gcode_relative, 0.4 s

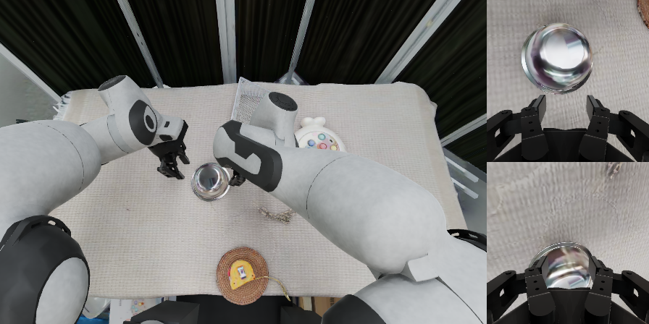R 501 63 79, -24 34 -91, -96 2 26, 51. L 506 227 81, -27 -33 -91, -96 7 26, 50. Camera 249 5 859, 35 4 -93, 9 -100 -1

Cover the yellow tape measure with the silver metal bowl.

T1 G91 G1 X0.3 Y12.8 Z-42.6
T2 G91 G1 X0.1 Y-8.8 Z-42.5
